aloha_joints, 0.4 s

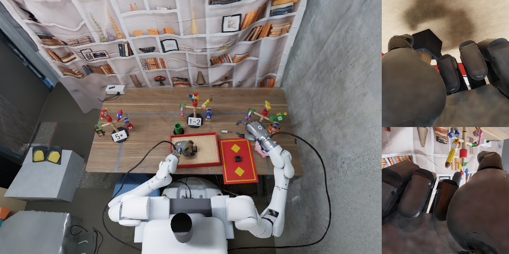R joints -74 -30 34 -113 -12 38 36, 460 -281 319, 39 63 -67, -86 0 -50, 38, tips -40 -141 234, -38 -188 234, -9 -140 134, 11 -142 126, 27 -153 114. L joints 53 38 50 -128 40 49 -14, 440 -19 63, 3 -51 -86, 98 19 -8, 46, tips -44 142 229, -43 197 230, -13 148 138, 9 151 137, 24 157 120. Camera -110 -33 1416, 47 2 -88, 0 -100 -2
[0.924, 0.662, 0.867, -2.240, 0.702, 0.858, -0.249, 0.49, -0.044, 0.142, 0.229, -0.043, 0.197, 0.230, -0.013, 0.148, 0.138, 0.009, 0.151, 0.137, 0.024, 0.157, 0.120, -1.295, -0.529, 0.601, -1.976, -0.204, 0.656, 0.631, 0.39, -0.040, -0.141, 0.234, -0.038, -0.188, 0.234, -0.009, -0.140, 0.134, 0.011, -0.142, 0.126, 0.027, -0.153, 0.114]

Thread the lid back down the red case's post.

[0.943, 0.836, 0.667, -2.378, 0.542, 0.779, -0.348, 0.52, -0.044, 0.143, 0.229, -0.043, 0.196, 0.230, -0.013, 0.148, 0.138, 0.009, 0.151, 0.137, 0.024, 0.157, 0.120, -1.470, -0.513, 0.628, -2.216, -0.559, 0.508, 0.733, 0.55, -0.042, -0.137, 0.235, -0.039, -0.192, 0.235, -0.009, -0.140, 0.134, 0.011, -0.142, 0.126, 0.027, -0.153, 0.114]
